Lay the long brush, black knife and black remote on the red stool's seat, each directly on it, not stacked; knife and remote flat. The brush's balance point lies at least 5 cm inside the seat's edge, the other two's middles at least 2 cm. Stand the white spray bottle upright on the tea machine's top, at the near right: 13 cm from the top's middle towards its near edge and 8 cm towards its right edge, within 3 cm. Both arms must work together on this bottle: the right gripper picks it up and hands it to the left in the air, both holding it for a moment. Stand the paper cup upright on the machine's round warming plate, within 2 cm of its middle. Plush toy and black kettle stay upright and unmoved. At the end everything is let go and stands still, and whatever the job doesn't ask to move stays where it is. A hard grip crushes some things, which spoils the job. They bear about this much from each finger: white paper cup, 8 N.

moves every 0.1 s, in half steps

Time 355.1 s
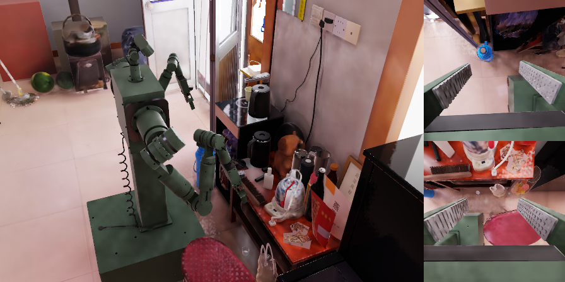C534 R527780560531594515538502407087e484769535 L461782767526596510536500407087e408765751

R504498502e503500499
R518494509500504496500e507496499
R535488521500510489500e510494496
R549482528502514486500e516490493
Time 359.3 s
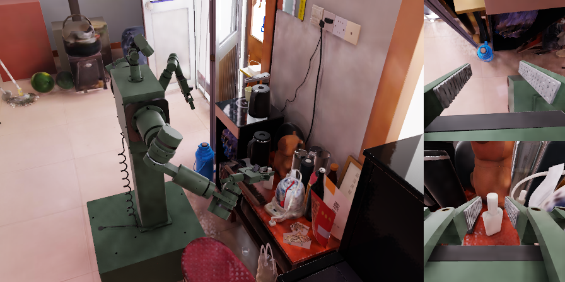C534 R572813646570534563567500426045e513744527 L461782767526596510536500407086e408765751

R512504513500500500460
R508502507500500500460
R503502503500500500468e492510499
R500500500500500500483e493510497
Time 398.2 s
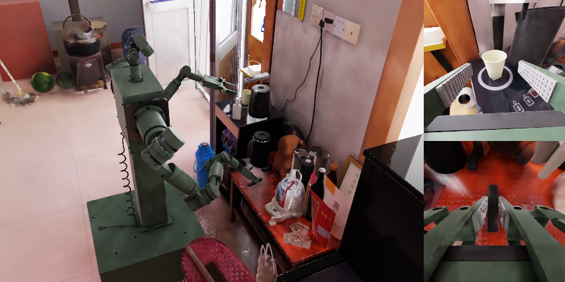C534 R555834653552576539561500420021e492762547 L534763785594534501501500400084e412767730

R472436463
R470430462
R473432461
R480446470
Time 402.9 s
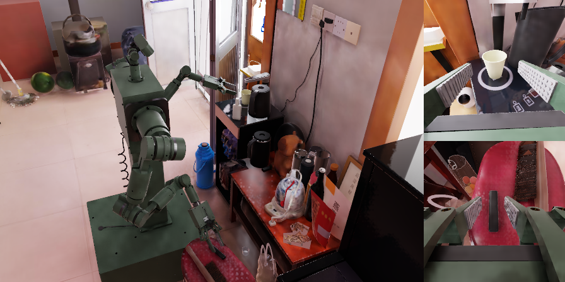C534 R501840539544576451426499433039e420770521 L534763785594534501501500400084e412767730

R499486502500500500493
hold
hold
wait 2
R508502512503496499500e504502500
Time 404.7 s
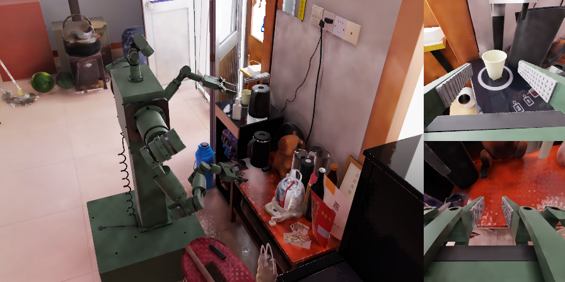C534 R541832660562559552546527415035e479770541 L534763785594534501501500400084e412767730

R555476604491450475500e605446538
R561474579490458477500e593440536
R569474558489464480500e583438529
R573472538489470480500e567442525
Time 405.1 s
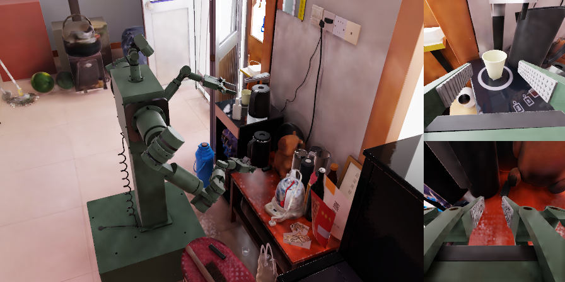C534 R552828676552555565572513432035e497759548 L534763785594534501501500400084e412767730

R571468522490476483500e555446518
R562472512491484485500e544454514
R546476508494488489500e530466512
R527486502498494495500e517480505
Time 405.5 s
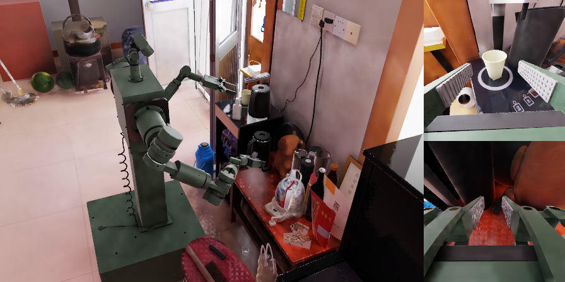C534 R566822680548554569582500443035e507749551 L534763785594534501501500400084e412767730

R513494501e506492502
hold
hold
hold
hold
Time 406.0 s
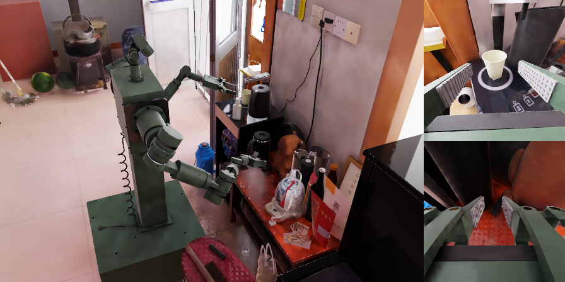C534 R567822679549553569582500443035e508748551 L534763785594534501501500400084e412767730

R500502500500500500471
R502504501497500501471
R501504503497500501483
R501502503
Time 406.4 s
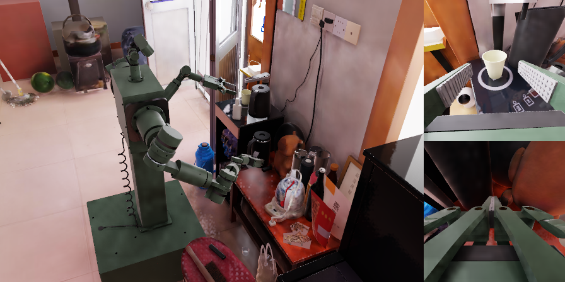C534 R567822680548554569582500443000e508747552 L534763785594534501501500400084e412767730

R502504501500502500506
R501506503500502500505
R499506502499500502505
R500504500499500502505
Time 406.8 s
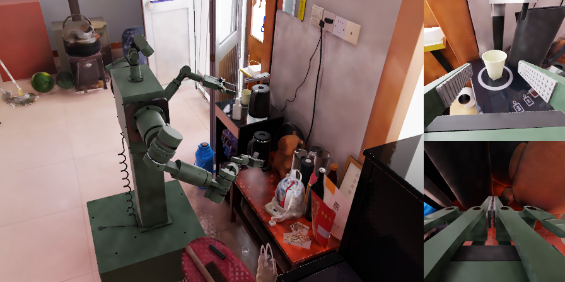C534 R567824680548555568581500442001e508747554 L534763785594534501501500400084e412767730

R504502502500500500505
R501504503500502500505
R501504503500502500505
R501504503499500502505
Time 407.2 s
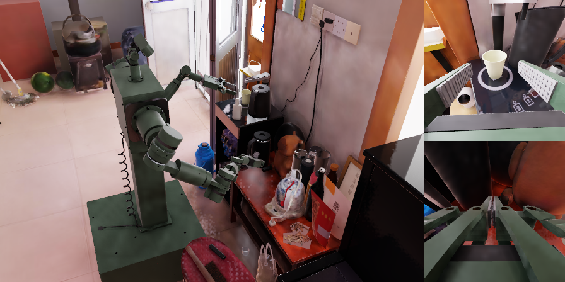C534 R568824681549555568581500441001e507747555 L534763785594534501501500400084e412767730

R502504501497500501505
R502504501498502499505
R501504503500502500505e490510504
R499504502499500502505e490510503
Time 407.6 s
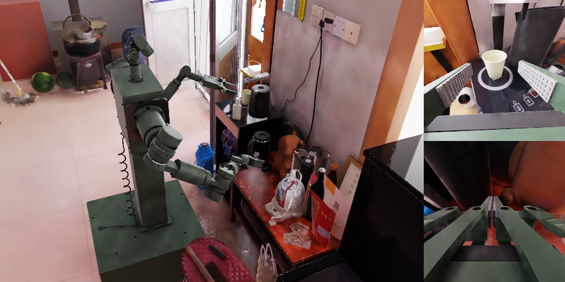C534 R568825681549556567581499441001e506748556 L534763785594534501501500400084e412767730

R500506500499500502505
R501504503500502500505
R501504503500502500505
R501506503499500502505
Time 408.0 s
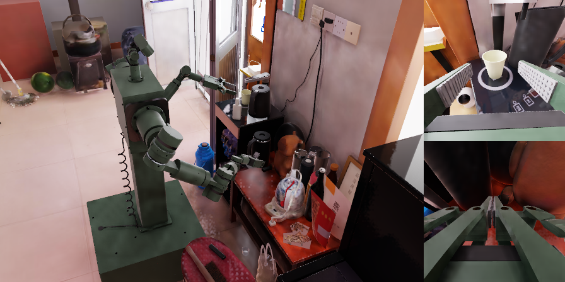C534 R568826681549557566580500440001e505748557 L534763785594534501501500400084e412767730

R502506501499500502505
R502502501500500500505
R502504501500502500505
R501504503500502500505
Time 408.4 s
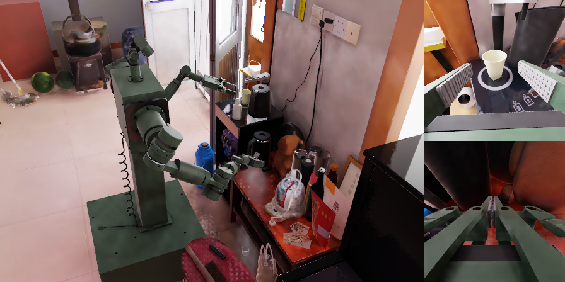C534 R569827682549557566580500440001e505748558 L534763785594534501501500400084e412767730

R499504502499500502505
R500506500497500501505
R502504501498502499505
R501504503500502500505
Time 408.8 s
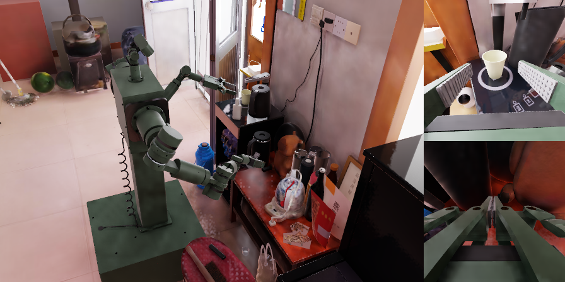C534 R569828682550558565579500439001e505748560 L534763785594534501501500400084e412767730

R501504503500500500505
R501504503499500502505
R501504503499502502505
R502502501500500500505
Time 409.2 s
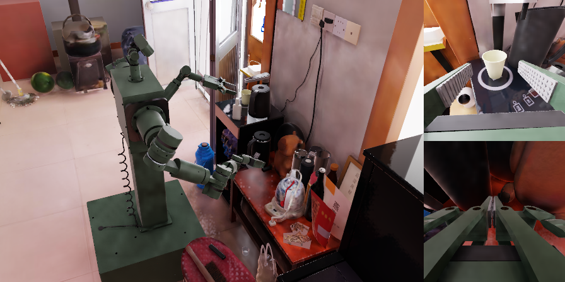C534 R569828682549558564579500439001e504748561 L534763785594534501501500400084e412767730

R502504501500500500505
R502506501498502499505
R499506502499502502505
R501504503499500502505
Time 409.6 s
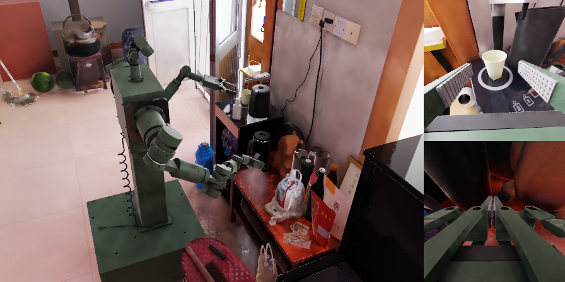C534 R569830682550559563579500438001e504748562 L534763785594534501501500400084e412767730

R502504501498500499505
R502504501500502500505
R501504503499502502505
R501504503499500502505
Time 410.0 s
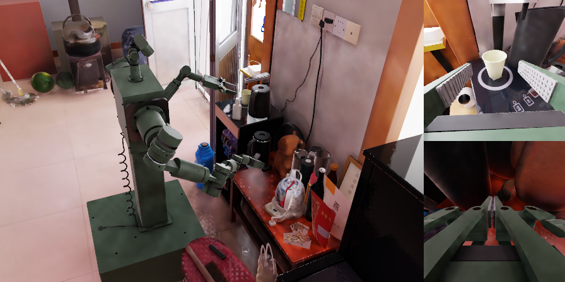C534 R570831683550560563578500438001e503747564 L534763785594534501501500400084e412767730

R501502503500500500505
R502504501498500499505
R501504503500500500505
R502504501500502500505e489508506
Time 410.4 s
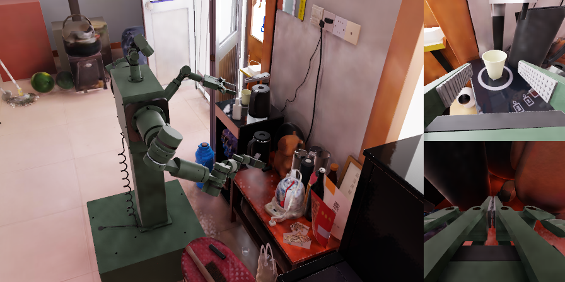C534 R570831683550560562578500437001e503747565 L534763785594534501501500400084e412767730

R500506500499502502505
R499506502499500502505
R501504503498500499505
R501502503500502500505
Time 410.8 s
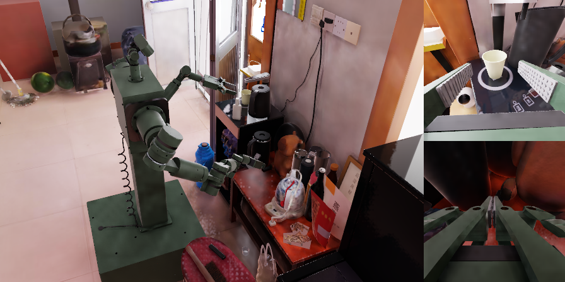C534 R570832684550561561578500437001e501748567 L534763785594534501501500400084e412767730

R501504503499502502505
R502506501499500502505
R501502503500500500505
R502504501498502499505
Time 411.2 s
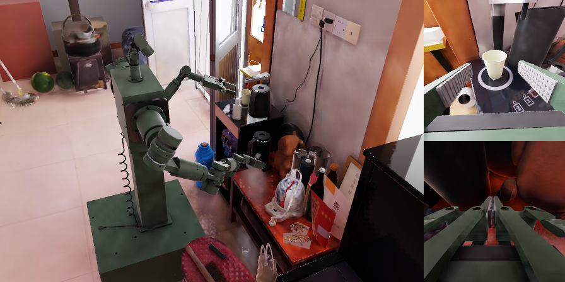C534 R571833684550562561577500436001e501747568 L534763785594534501501500400084e412767730

R501504503500500500505
R501504503500500500505
R502506501497502501505
R499504502499500502505
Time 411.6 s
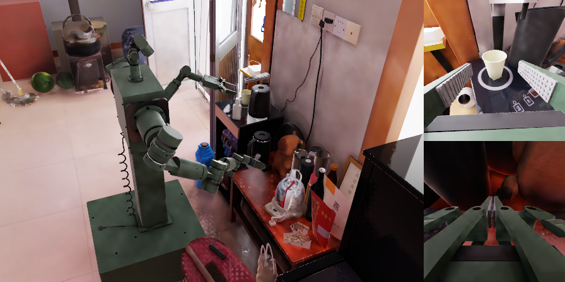C534 R571834684550562560577500436001e500747570 L534763785594534501501500400084e412767730

R502502501500500500505
R502504501500502500505
R501504503499502502505
R502506501499500502505
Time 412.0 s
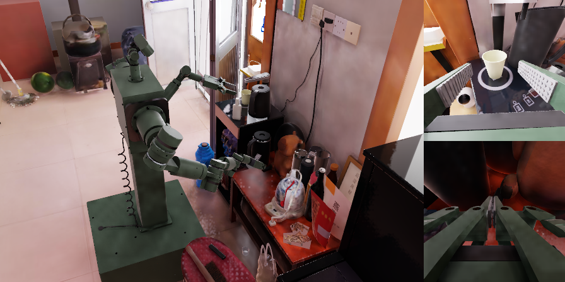C534 R571835684550563559576500435001e499747572 L534763785594534501501500400084e412767730

R501504503500500500505
R502504501498502499505
R499504502498502499505
R501504503500500500505
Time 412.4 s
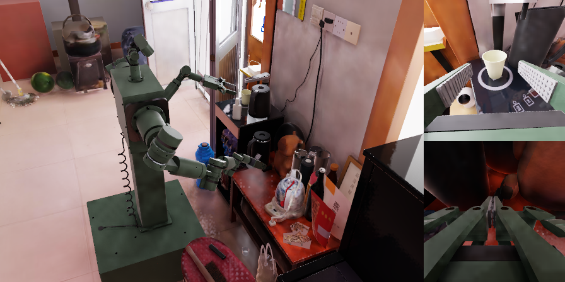C534 R572835685551563559576499435001e497747574 L534763785594534501501500400084e412767730

R500504500499500502505
R500504500500500500505
R499502502500500500505e488508504
R498506499500500500505
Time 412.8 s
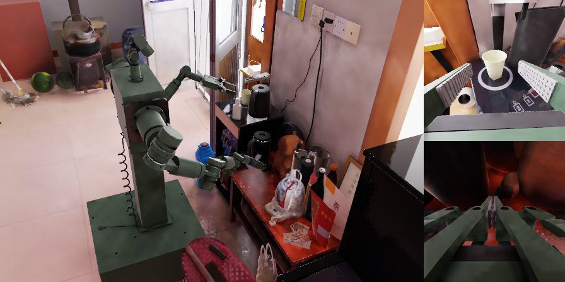C534 R572836685551563558576499435001e496748575 L534763785594534501501500400084e412767730

R500506500502500501505
R501504498500500500505
R500502500500500500505
R500504500500500500505
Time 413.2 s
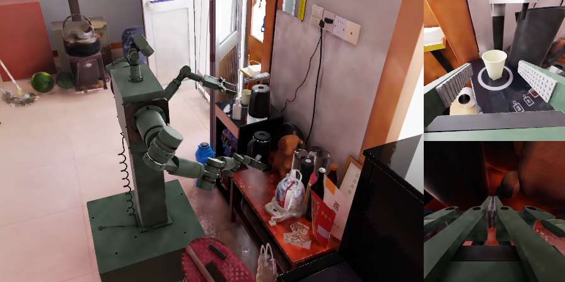C534 R572837685551563559576500435001e495748575 L534763785594534501501500400084e412767730

R498504499500500500505
R498504499499500502505
R500500500500500500505
R500500500500500500505
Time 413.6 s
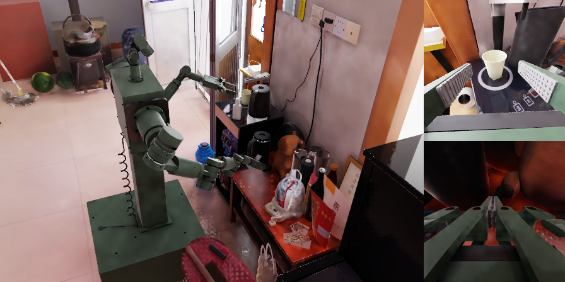C534 R572837685551563559576500435001e495748576 L534763785594534501501500400084e412767730

R498504499499500502505
R498500499500500500505
R499498497500500500505
R499500497500500500505
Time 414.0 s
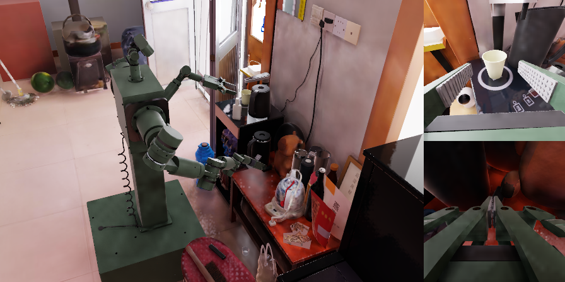C534 R572837685550563559576500435001e496748574 L534763785594534501501500400084e412767730

R494502493500500500505
R486504486500500500505
R486502481500500500505
R486502481499500502505
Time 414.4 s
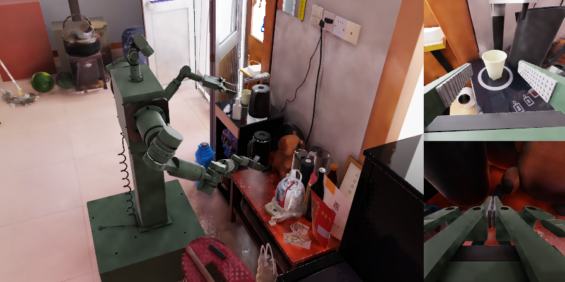C534 R569837682550564559576500435001e498749569 L534763785594534501501500400084e412767730

R486502481500500500505
R486502481500500500505
R485502483499500502505
R485500483500500500505
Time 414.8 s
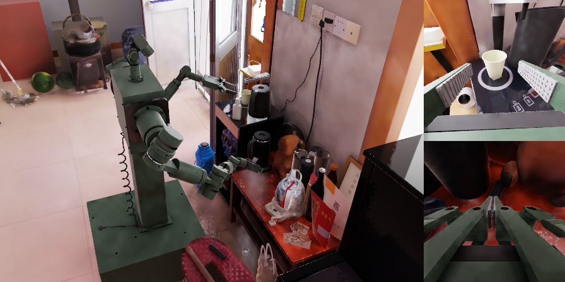C534 R566837678550564559576500435001e501751562 L534763785594534501501500400084e412767730

R486502481500500500505
R486502481502500501505
R493500491500500500505
R493502491500502500505
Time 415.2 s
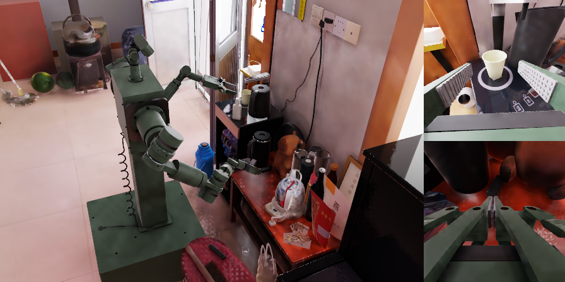C534 R563837675550564559576500435001e501752558 L534763785594534501501500400084e412767730

R489500489500500500505
R490502487500500500505
R496488494500500500505
R498478499500500500505
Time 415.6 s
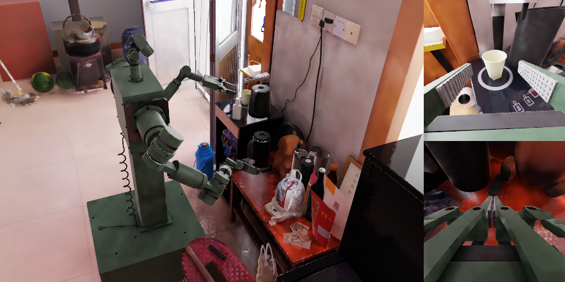C534 R561836674550564559576500435001e502753555 L534763785594534501501500400084e412767730

R499468497500500500540
R493466491500500500540
R496480494500500500540
R501496498500500500524
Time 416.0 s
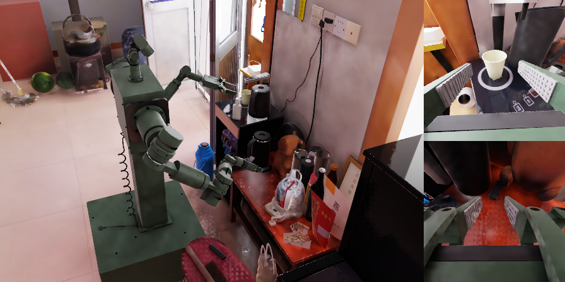C534 R561830673550564559576500435048e505751552 L534763785594534501501500400084e412767730

R502500501500500500512
hold
hold
hold
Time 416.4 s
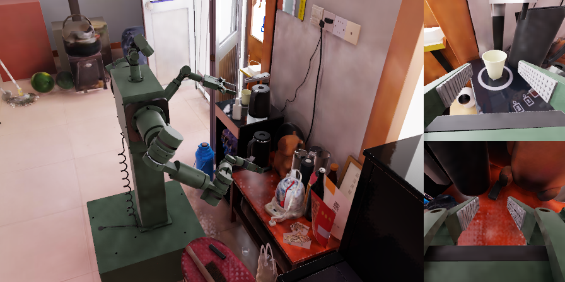C534 R561830673550564558576500435055e505750552 L534763785594534501501500400084e412767730

R502500501500500500460
R501502503500500500460
R503502503500500500464
R503502503500500500484
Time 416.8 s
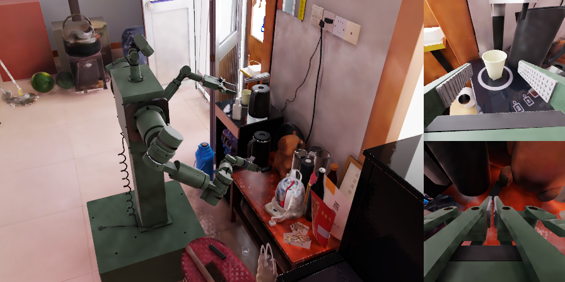C534 R561831673550564558576500435002e505750553 L534763785594534501501500400084e412767730

R503502503
R503502503500500500506
R503502503500500500505
R503500503500500500505
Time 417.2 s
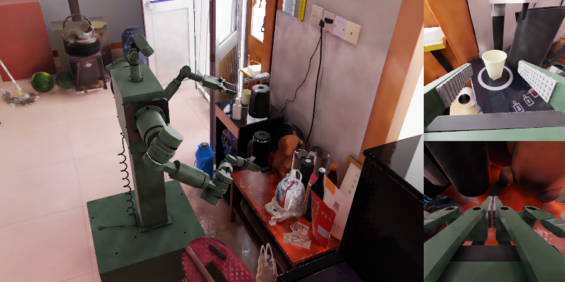C534 R562831674550564558576500435001e505750553 L534763785594534501501500400084e412767730

R503500503500500500505
R503502503500500500505
R503502503500500500505
R503502503500500500505
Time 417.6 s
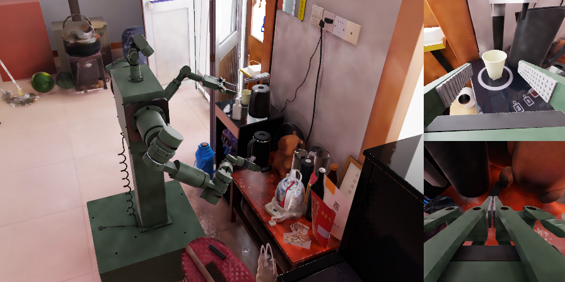C534 R562831674550564558576500435001e505750554 L534763785594534501501500400084e412767730

R503502503500500500505
R503502503500500500505
R505502504500500500505
R503500503500500500505
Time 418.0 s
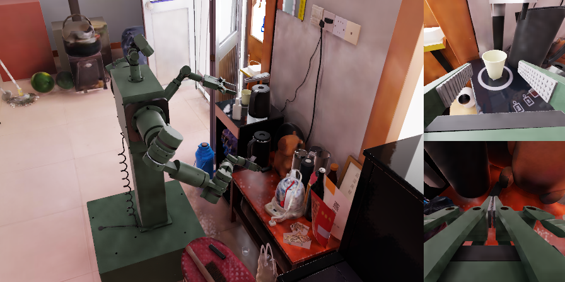C534 R563831675550564558576500435001e504750555 L534763785594534501501500400084e412767730

R501500503500500500505
R503502503500500500505
R505502504500500500505
R503502503500500500505
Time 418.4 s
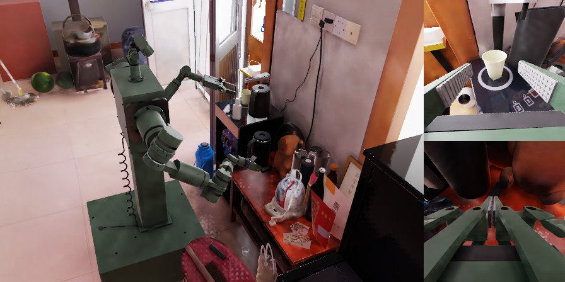C534 R563832675550564558576500435001e504750556 L534763785594534501501500400084e412767730

R503502503500500500505
R502502505500500500505
R502500505500500500505
R503500503502500501505
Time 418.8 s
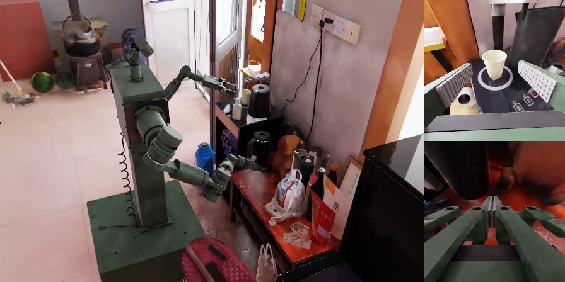C534 R564832676550564559576500435001e504750557 L534763785594534501501500400084e412767730

R504502502501500498505
R503502503500500500505
R502502505500500500505
R505502504500500500505
